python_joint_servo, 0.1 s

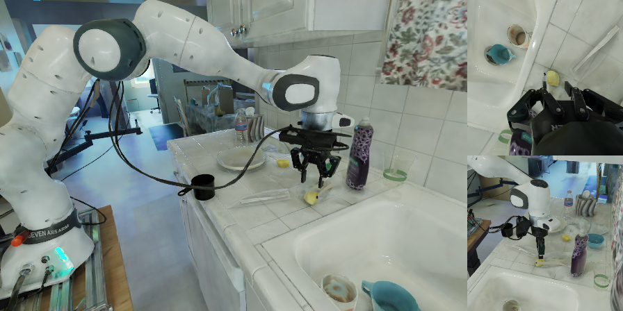R joints -23 40 -1 -78 1 118 -41, 668 -301 279, 0 -1 -100, -29 96 -1, 50. Camera 165 -692 630, 47 79 -39, 84 -53 -6
arm.servo_j([-0.408, 0.696, -0.020, -1.354, 0.013, 2.055, -0.713])
arm.gripper.move(0.050)

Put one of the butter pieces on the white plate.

arm.servo_j([-0.418, 0.702, -0.012, -1.357, 0.015, 2.055, -0.772])
arm.gripper.move(0.047)
